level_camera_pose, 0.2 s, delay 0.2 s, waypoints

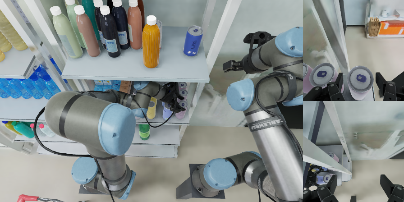R 362 557 501, 1 87 49, 100 2 -5, 88. L 183 844 508, 76 65 1, 0 1 -100, 70. Camera 983, 1 85 53, 100 -1 0
R590639375501587549600502495088 L546711377576565501500501400070

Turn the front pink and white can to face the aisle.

L546712377575566500500500400023
